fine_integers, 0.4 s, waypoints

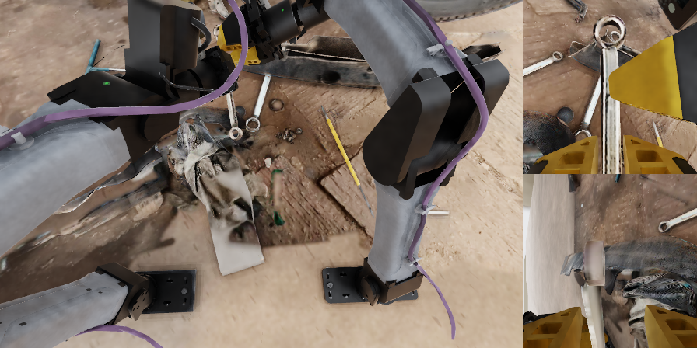R 431 47 236, -6 88 -47, 31 -43 -85, 37. L 385 58 235, 76 -31 -57, 0 -88 47, 12. Camera 59 4 584, 33 -3 -94, -3 -100 2
43100,4650,23608,-20283,-3544,-1352,3712,38504,5777,23475,24377,2806,11209,1234

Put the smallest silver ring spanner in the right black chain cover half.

43140,4484,23649,-20198,-3470,-1280,3814,38163,6589,21764,25132,3191,10729,690
